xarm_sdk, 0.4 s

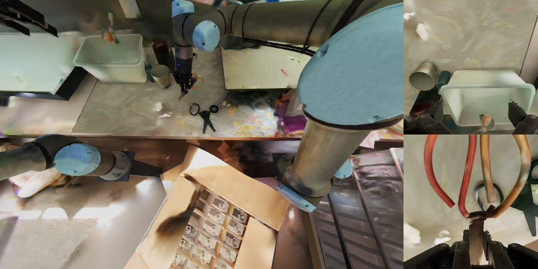R 390 105 161, -22 11 -97, -50 -86 2, 20. L 375 533 435, 50 0 -87, 1 100 1, 88. Camera -71 1 648, 38 1 -92, 1 -100 -1
right.set_servo_cartesian([390.1, 104.7, 161.2, 178.8, 14.1, -30.5])
right.set_gripper_position(198)
left.set_servo_cartesian([374.6, 533.3, 434.5, 179.5, 30.1, 178.9])
left.set_gripper_position(850)

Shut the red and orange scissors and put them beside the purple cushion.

right.set_servo_cartesian([392.9, -57.4, 194.4, 179.7, 13.2, -64.1])
right.set_gripper_position(86)
